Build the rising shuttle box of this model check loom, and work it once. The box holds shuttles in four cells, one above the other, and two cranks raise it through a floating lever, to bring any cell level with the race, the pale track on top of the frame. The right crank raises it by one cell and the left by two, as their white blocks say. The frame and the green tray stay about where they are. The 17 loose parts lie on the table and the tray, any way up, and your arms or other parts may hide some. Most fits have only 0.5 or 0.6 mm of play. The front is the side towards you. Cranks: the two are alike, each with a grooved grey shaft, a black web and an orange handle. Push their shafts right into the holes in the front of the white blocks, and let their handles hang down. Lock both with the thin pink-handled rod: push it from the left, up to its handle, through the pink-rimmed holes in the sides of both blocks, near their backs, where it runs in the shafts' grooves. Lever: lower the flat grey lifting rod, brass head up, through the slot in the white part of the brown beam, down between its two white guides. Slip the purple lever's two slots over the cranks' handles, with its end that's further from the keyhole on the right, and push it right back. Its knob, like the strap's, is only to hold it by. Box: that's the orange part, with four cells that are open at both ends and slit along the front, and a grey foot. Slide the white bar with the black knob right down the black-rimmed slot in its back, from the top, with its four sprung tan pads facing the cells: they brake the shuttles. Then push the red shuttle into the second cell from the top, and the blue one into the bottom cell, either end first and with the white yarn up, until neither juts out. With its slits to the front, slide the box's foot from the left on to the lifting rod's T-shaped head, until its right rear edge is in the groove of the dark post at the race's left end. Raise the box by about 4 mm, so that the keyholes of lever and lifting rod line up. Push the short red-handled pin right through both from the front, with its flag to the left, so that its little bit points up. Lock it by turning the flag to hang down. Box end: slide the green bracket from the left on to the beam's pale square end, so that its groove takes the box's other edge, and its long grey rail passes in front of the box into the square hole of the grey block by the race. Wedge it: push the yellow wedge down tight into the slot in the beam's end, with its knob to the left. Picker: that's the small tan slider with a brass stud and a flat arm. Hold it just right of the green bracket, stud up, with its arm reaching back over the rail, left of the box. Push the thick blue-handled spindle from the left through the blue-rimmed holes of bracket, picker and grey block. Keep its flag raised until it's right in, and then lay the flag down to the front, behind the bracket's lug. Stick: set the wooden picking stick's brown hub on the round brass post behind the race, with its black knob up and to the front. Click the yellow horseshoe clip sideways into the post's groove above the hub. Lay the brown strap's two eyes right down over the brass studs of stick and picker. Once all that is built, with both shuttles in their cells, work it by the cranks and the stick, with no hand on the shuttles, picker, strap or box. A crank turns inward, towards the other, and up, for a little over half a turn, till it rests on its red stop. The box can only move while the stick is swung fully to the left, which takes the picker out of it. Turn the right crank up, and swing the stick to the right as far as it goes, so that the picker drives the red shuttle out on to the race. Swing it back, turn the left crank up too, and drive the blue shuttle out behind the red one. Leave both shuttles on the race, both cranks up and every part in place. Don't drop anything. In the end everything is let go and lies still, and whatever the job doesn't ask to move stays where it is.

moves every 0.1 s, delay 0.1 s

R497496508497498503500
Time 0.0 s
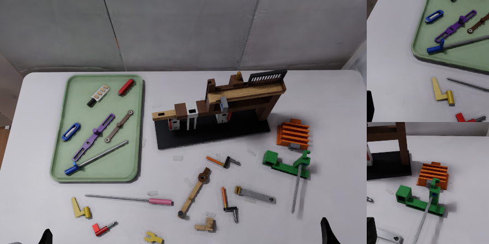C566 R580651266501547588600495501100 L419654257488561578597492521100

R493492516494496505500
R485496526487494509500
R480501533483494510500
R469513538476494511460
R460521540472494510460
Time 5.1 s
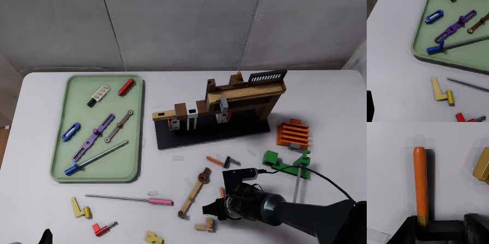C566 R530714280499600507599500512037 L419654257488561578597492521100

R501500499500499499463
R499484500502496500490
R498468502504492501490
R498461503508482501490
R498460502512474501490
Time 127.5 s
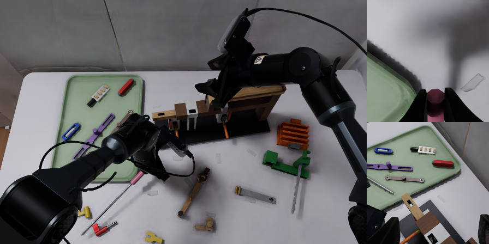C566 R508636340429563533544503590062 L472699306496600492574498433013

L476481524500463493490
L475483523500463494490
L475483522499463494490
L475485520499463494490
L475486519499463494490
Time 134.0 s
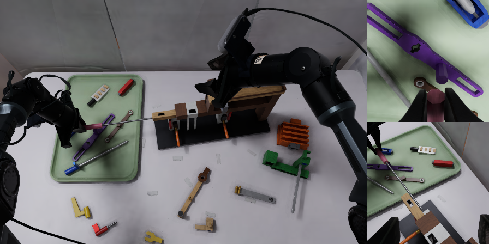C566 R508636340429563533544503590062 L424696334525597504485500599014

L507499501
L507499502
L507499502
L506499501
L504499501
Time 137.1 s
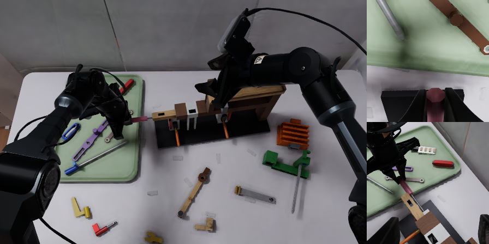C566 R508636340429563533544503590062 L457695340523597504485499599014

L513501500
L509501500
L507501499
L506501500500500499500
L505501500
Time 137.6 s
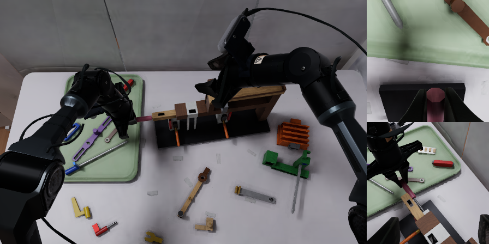C566 R508636340429563533544503590062 L460695340523597504485499599014

L504501500
L504501500
L504500500
L504501500
L504501500
L503501500
L503501500
L503501500
L503501500
L503501500
L503500500
L501500500
hold
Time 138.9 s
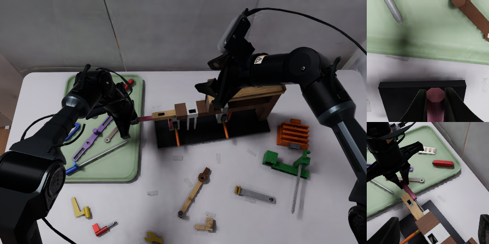C566 R508636340429563533544503590062 L461695340524597504485499599014

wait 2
L502502500
L504503500500501499500
L506503501
L507503501
L506503501500500499500
L505503500
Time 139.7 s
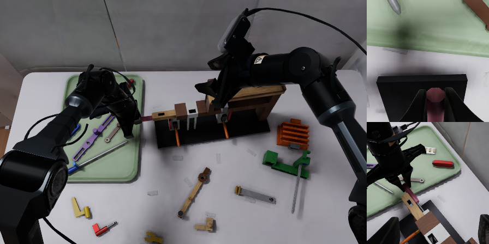C566 R508636340429563533544503590062 L464695341526596505485499599014

L502503500
L500503500
L499503500
L497502499
L497502499
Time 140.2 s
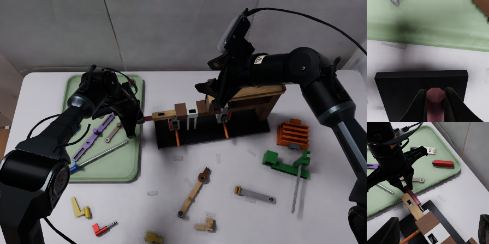C566 R508636340429563533544503590062 L465696341527596505485499599014

L497502499
L497502499
L497502499
L497502499
L497502499
L497502499
L497502499
L497502499
L498502498
L499502497499501502500
L502501498
L504500498
L509499499499500501500
L513499501
L510499500
L510499500
L509499500
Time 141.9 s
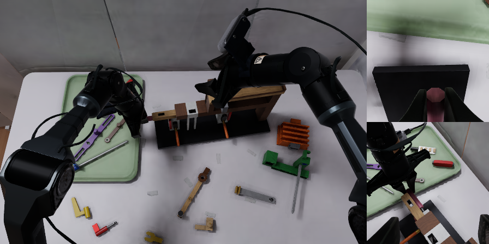C566 R508636340429563533544503590062 L468696341526596505485499599014

L510499500
L510499500
L510499501
L507499500
L504499500
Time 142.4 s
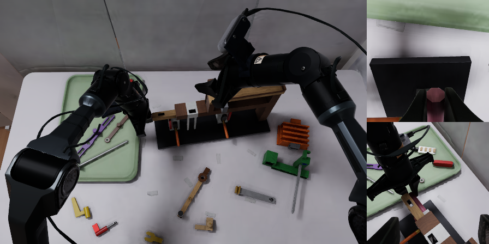C566 R508636340429563533544503590062 L471696342526597505485499599014

L502499500500500499500
L501499502501500498500
hold
hold
hold
hold
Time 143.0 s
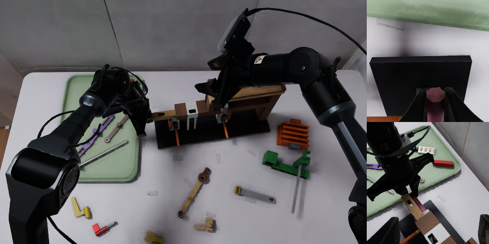C566 R508636340429563533544503590062 L472696342526596505485499599014

hold
hold
hold
hold
R498509489497499496500 L500499500500500500526
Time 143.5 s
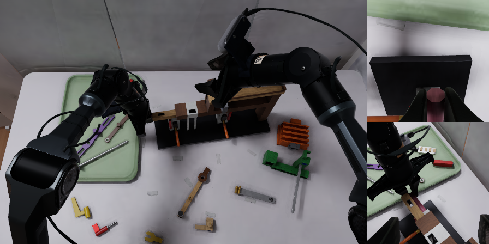C566 R508636340429563533544503590062 L472696342527596505485499599014

R496518479495498493500 L500499500500500500526
R496537466491497487482 L487489498500500501514
R496550457488495483482 L474479495
R500558452486494480491 L476466494504509501500
R505560450486494478500 L481457494508517501500
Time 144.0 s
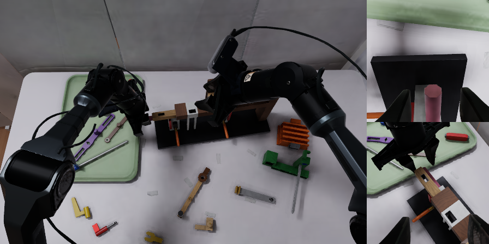C566 R508648330438574524541505591045 L469692342527596507485497599039

R512558448488494476500 L495455492512525502500
R516556447489493475500 L506456490515529502500
R523554447491493474500 L510457488516531503500
R528553448492493473500 L512458486516531503500
R535553453492493472500 L511458484516531504500
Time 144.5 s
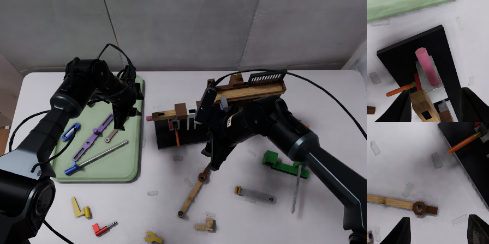C566 R513672309465594506534507594045 L468673341531594518519476595039

R540554459493494470500 L509459482516531505500
R544553468493494471500 L509460480517531505500
R545553474493495471500 L508460479517531506500
R539546481494496476500 L508460479518531506500
R532539485496496480500 L508461478518530507500
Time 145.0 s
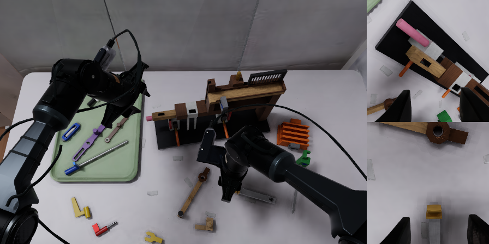C566 R529693295502600495528504596045 L473655335535589527557456570039

R521530490498497488500 L506462476518530507500
R513526493499498493500 L506463475518529508500
R506517497500499497500 L504464475519529508500
R503510498 L504464474519529509500
R503505498 L502465473520528509500
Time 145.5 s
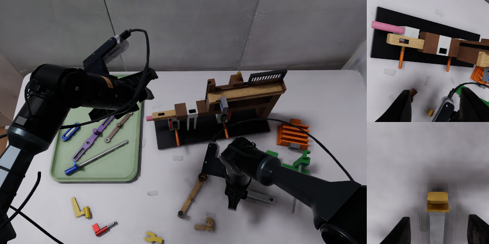C566 R535703292515599492526503597045 L476638327541584536581448527039

R504503497 L502465471520528509500
R504503497 L501467471521527510500
R504503497 L501469472520526510500
R504503497 L499474474518522509500
R504503497 L498478477516519509500
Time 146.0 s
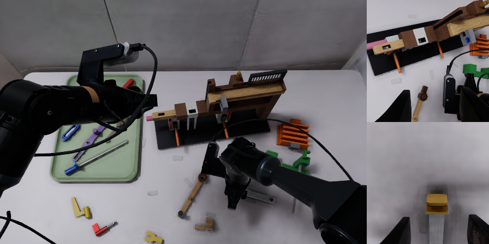C566 R535703292515599493526503597045 L478623316548576543588456480039

R502503498 L498488485510512506500
L498496492504506504500
L497501496501502503500
L498502497
L498501498
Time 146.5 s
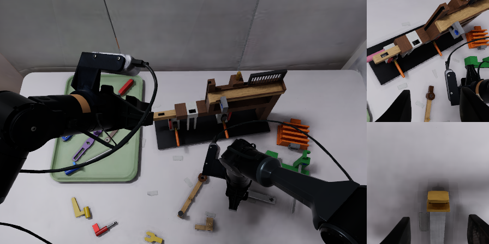C566 R536704292516598493526503597045 L478619312550574546586464464039

L498500498
L498500498
L498500498
L498500498
L498500498
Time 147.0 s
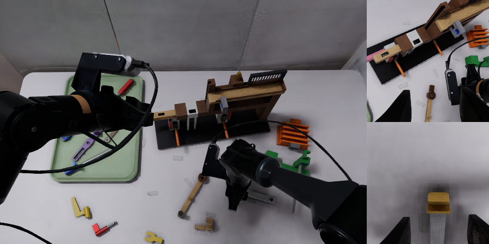C566 R536704292516598493525503597045 L478619312549574545586465464039

hold
hold
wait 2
R501510500501500499500
R502521501
R502525500
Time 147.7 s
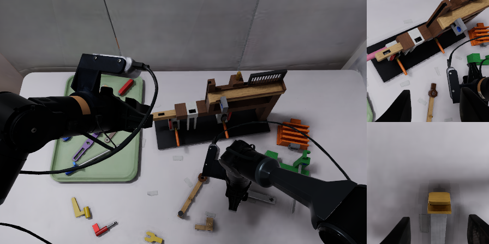C566 R537706291518598493526503597045 L478619311549575545587465464039

R501523500
R500516501
R500511501
R500506501
R501502501
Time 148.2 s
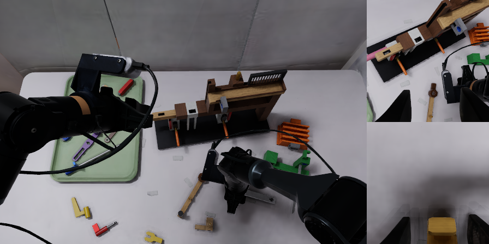C566 R537714291518598494525502597045 L478619311549575545587466464039

R501501501
R501500500
hold
R501500501501501500460 L499509504498504499500
R501500501501501500460 L498518507497507499500
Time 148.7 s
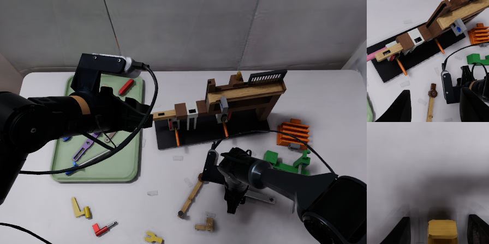C566 R537714291517598494525502597037 L478619311549575545586466463039

R495484502501500502471 L494528512496510497500
R489467503501500505479 L493536516495511495500
R465461506505500516479 L489537521497510491500
R443461510508500526479 L486534525499508488500
R430465513511501532490 L480528529503505485500
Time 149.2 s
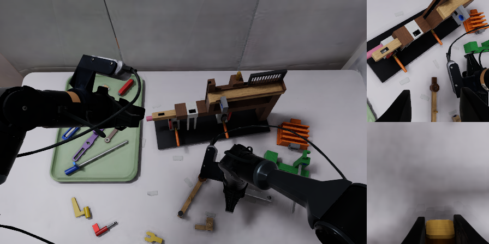C566 R532707292510599496526501597021 L473629316559573535578459453039

R425465516512502534490 L476523531506502484500
R427458521515503535490 L474518530508499485500
R429450524516503535490 L474515529508497487500
R434442530518506535490 L482510520505497491500
R437436534519507534490 L491506511502497495500
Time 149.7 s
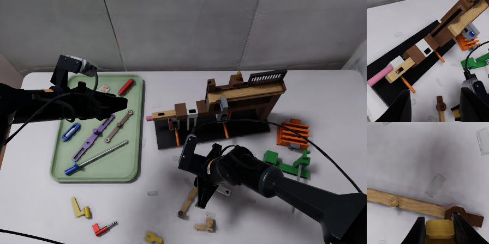C566 R505695297467594512530499595021 L463637326572557539568450447039

R445431539521511533490 L497505505500498498500
R452427543521513532490 L499505503
R464424547522516530490 L499505503
R473423550522518528490 L499505503
R485423551521522526490 L498505503
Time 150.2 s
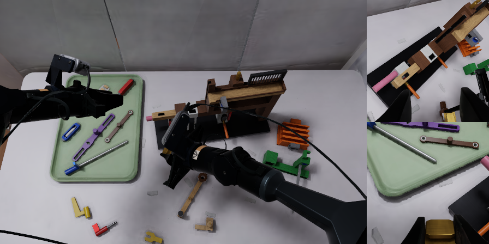C566 R485673311437567540547492588021 L462637327573555541568450446039

R495424551520525525490 L499505503
R509428549518528522490 L499505503
R520433548516531519490 L498505503
R532443543513533515490 L499505503
R540450539511534513490 L499505503
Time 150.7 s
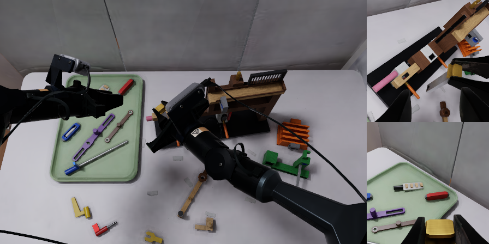C566 R484650330443535574577493563021 L462637327573555541568450446039

R546465531507534509490 L499505503
R549477524504533507490 L499505503
R541494515502527504490 L498505503
R533506509500521503490 L499504503
R519512505501512502490 L499503502
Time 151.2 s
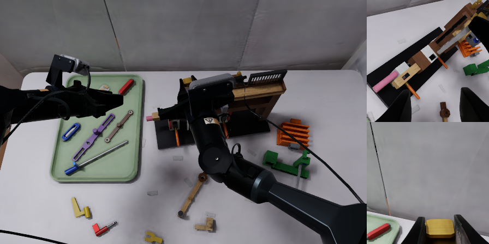C566 R500642341477525594597498524021 L462637327573555541568450447039

R509516502501506502490 L499502501
R503510501 L499502501
L499502501
R500493501 L499502501
R501491501 L499502501
